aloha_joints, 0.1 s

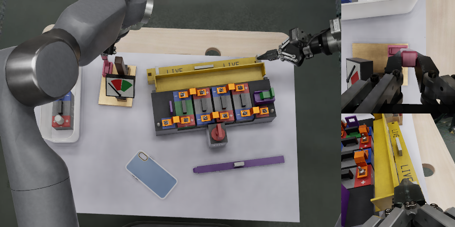R joints -164 -57 87 28 86 30 -84, 586 -190 103, -6 85 -52, 100 7 -1, 0. L joints 127 81 -55 -69 129 -27 -57, 578 249 125, 1 31 -95, 100 -5 0, 16. Camera 108 43 1230, 26 1 -97, 4 -100 0
[2.216, 1.419, -0.959, -1.212, 2.247, -0.476, -0.993, 0.18, -2.856, -0.995, 1.523, 0.490, 1.509, 0.532, -1.467, 0.00]

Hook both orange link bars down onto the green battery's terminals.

[2.228, 1.415, -0.968, -1.208, 2.254, -0.481, -0.991, 0.00, -2.856, -0.995, 1.523, 0.490, 1.509, 0.532, -1.467, 0.00]
